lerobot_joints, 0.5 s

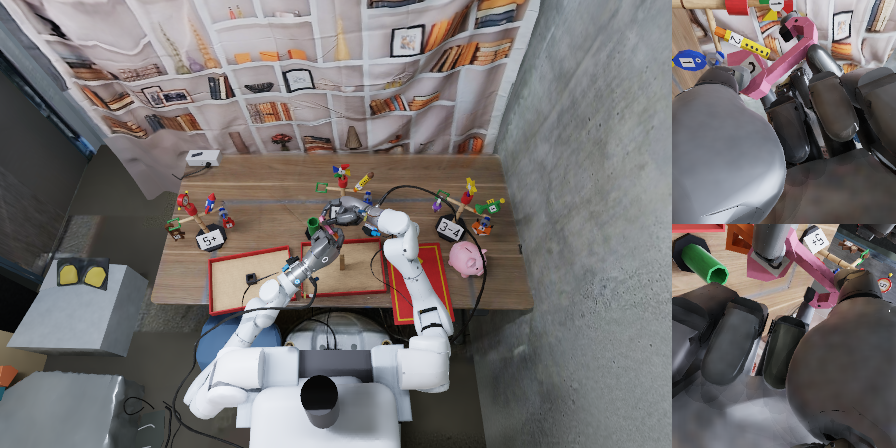R joints -35 -19 -16 -131 -22 -60 64, 492 28 328, -27 84 -47, -90 -5 44, 29, tips -37 -146 233, -36 -183 233, -9 -140 134, 11 -142 126, 27 -153 114. L joints 73 33 17 -137 132 -8 14, 467 4 287, 96 -6 -27, 14 -74 66, 12, tips -36 157 224, -36 177 225, -13 148 138, 9 151 137, 24 157 120. Camera -110 -33 1416, 47 2 -88, 0 -100 -2
{"right_j1.pos": -35.5, "right_j2.pos": -19.1, "right_j3.pos": -15.7, "right_j4.pos": -131.3, "right_j5.pos": -21.6, "right_j6.pos": -60.3, "right_j7.pos": 64.3, "right_grip.pos": 30, "right_thumb_x.pos": -37.5, "right_thumb_y.pos": -145.5, "right_thumb_z.pos": 233.2, "right_index_x.pos": -36.5, "right_index_y.pos": -183.5, "right_index_z.pos": 233.4, "right_middle_x.pos": -8.7, "right_middle_y.pos": -140.2, "right_middle_z.pos": 134.4, "right_ring_x.pos": 11.1, "right_ring_y.pos": -142.2, "right_ring_z.pos": 126.1, "right_little_x.pos": 27.2, "right_little_y.pos": -152.6, "right_little_z.pos": 113.7, "left_j1.pos": 72.9, "left_j2.pos": 33.1, "left_j3.pos": 17.5, "left_j4.pos": -136.6, "left_j5.pos": 132.2, "left_j6.pos": -8.0, "left_j7.pos": 14.0, "left_grip.pos": 13, "left_thumb_x.pos": -35.5, "left_thumb_y.pos": 157.4, "left_thumb_z.pos": 223.8, "left_index_x.pos": -36.3, "left_index_y.pos": 177.2, "left_index_z.pos": 224.6, "left_middle_x.pos": -13.1, "left_middle_y.pos": 148.5, "left_middle_z.pos": 138.4, "left_ring_x.pos": 9.0, "left_ring_y.pos": 150.5, "left_ring_z.pos": 137.2, "left_little_x.pos": 24.0, "left_little_y.pos": 157.3, "left_little_z.pos": 119.5}

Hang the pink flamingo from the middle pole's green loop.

{"right_j1.pos": -35.8, "right_j2.pos": -19.3, "right_j3.pos": -15.2, "right_j4.pos": -131.4, "right_j5.pos": -21.4, "right_j6.pos": -60.1, "right_j7.pos": 64.5, "right_grip.pos": 44, "right_thumb_x.pos": -39.8, "right_thumb_y.pos": -140.9, "right_thumb_z.pos": 234.3, "right_index_x.pos": -37.7, "right_index_y.pos": -187.3, "right_index_z.pos": 234.3, "right_middle_x.pos": -8.7, "right_middle_y.pos": -140.2, "right_middle_z.pos": 134.4, "right_ring_x.pos": 11.1, "right_ring_y.pos": -142.1, "right_ring_z.pos": 126.1, "right_little_x.pos": 27.2, "right_little_y.pos": -152.6, "right_little_z.pos": 113.7, "left_j1.pos": 73.0, "left_j2.pos": 32.8, "left_j3.pos": 17.5, "left_j4.pos": -136.8, "left_j5.pos": 132.3, "left_j6.pos": -7.7, "left_j7.pos": 14.2, "left_grip.pos": 0, "left_thumb_x.pos": -35.6, "left_thumb_y.pos": 157.4, "left_thumb_z.pos": 223.8, "left_index_x.pos": -36.3, "left_index_y.pos": 177.3, "left_index_z.pos": 224.6, "left_middle_x.pos": -13.1, "left_middle_y.pos": 148.5, "left_middle_z.pos": 138.4, "left_ring_x.pos": 9.0, "left_ring_y.pos": 150.5, "left_ring_z.pos": 137.2, "left_little_x.pos": 24.0, "left_little_y.pos": 157.3, "left_little_z.pos": 119.5}
